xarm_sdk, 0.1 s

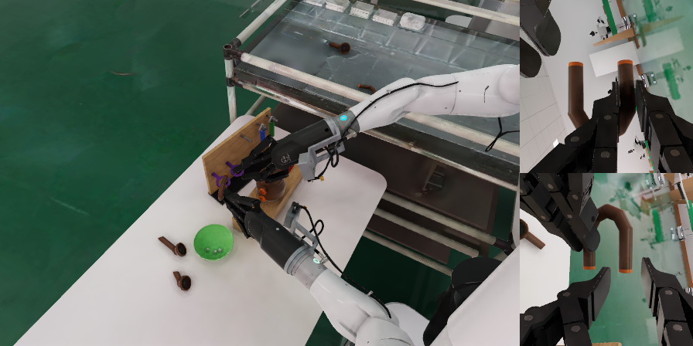R 501 134 268, 47 84 -28, 45 5 89, 24. L 507 187 223, 99 -11 -9, -5 27 -96, 12. Camera 135 486 928, 40 -46 -79, -75 -66 0
right.set_servo_cartesian([500.7, 134.1, 267.9, 107.6, -21.0, 144.1])
right.set_gripper_position(215)
left.set_servo_cartesian([507.3, 186.7, 222.6, -95.2, 15.2, -97.8])
left.set_gripper_position(105)

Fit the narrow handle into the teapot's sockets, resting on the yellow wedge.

right.set_servo_cartesian([507.1, 147.6, 266.1, 108.1, -21.0, 143.5])
right.set_gripper_position(229)
left.set_servo_cartesian([507.5, 186.8, 222.7, -95.2, 15.2, -97.7])
left.set_gripper_position(89)
